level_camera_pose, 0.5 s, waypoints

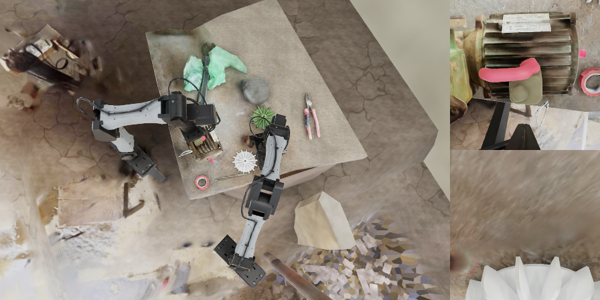R 134 1309 310, -29 96 -8, 29 1 -96, 98. L -103 1088 346, 12 99 7, 42 1 -91, 0. Camera 1334, 0 97 25, 100 0 0
R533827327471596492529501404098 L474772337512599507542501409000

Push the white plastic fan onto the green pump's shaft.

R533829326472596491529500404098
